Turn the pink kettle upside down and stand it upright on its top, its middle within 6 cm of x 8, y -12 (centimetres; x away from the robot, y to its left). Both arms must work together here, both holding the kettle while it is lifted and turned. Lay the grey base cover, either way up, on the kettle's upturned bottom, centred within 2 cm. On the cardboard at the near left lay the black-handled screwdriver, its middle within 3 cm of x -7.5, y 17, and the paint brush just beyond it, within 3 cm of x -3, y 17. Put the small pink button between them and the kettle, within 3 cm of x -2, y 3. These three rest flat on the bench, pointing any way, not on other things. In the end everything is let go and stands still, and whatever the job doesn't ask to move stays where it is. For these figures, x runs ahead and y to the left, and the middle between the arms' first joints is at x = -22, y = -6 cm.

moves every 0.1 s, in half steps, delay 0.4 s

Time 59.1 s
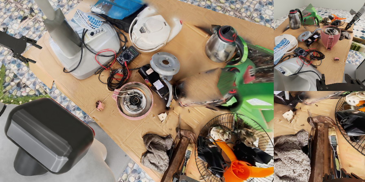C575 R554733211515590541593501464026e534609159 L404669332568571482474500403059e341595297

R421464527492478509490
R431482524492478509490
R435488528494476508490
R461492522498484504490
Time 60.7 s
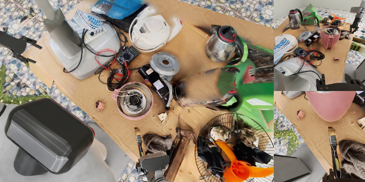C575 R507718228474592528596522518026e543608167 L404669332568571482474500403059e341595297

R458504530501488507490
R459502535505488506490
R451506538504482507490
R439504551505478509490
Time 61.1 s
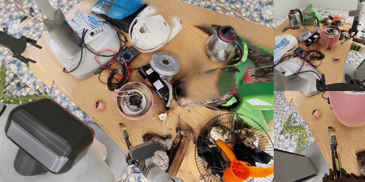C575 R495721235463590523590528534026e545619176 L404669332568571482474500403059e341595297

R461502535504486505490
R460500533505488503490
R454504541505484503490
R442500556508482506490
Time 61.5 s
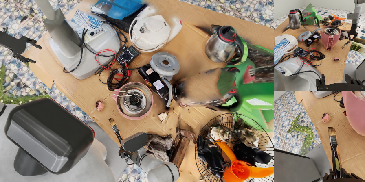C575 R486722243456588520584532544026e546627184 L404669332568571482474500403059e341595297

R461498535505488503490e484532534
R461496535506488501490e480532532
R455498546507486502490
R446494560510484502490
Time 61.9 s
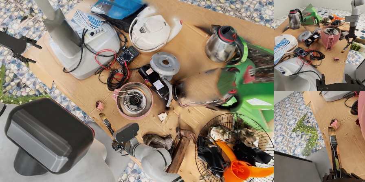C575 R478723251452586518578532553026e545634195 L404669332568571482474500403059e341595297

R464496538506490501490
R464494538507490499490
R460496549509488498490
R448492559512488498490e463526552
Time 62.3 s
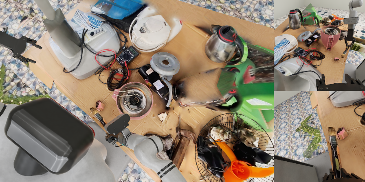C575 R470723260450585517572531562026e542639204 L404669332568571482474500403059e341595297

R464494538507492499490e470520530
R464494535506492498490
R461496550509490495490
R450490562513488494490
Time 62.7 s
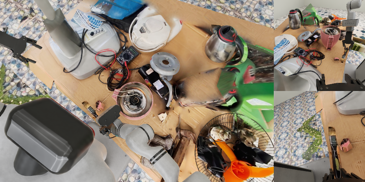C575 R462722269449584517568527568026e538643214 L404669332568571482474500403059e341595297

R467492538507492496490
R467496538507494496490
R464502551508492491490
R452498561511490491490
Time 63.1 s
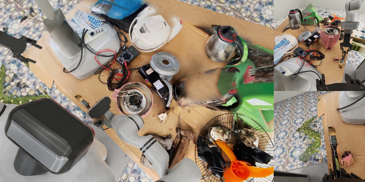C575 R455722278451585519564521574026e531646223 L404669332568571482474500403059e341595297

R465496539508494494490
R470506538506494492490e471484550
R468516553507492489490e459476566
R464514556508492488490
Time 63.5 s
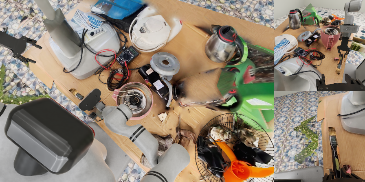C575 R449722288454586521561513578026e524646233 L404669332568571482474500403059e341595297

R468508537505494493490
R477518519503496497490
R488528510e482486523
R490528506500498497490e488482526
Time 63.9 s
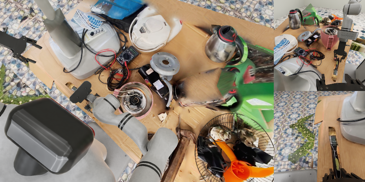C575 R444725297460589523559505580026e517644244 L404669332568571482474500403059e341595297

R495518512
R492516506
R493514504
R493510504502498499490
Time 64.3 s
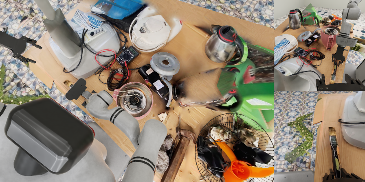C575 R440730301462589524558502582026e511642249 L404669332568571482474500403059e341595297

R493508504
R494506502
R494508502
R494508502
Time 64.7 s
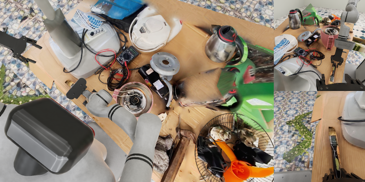C575 R440733303463590524557501582026e509639253 L404669332568571482474500403059e341595297

R495504504
R496500501
R496500498
R496500498
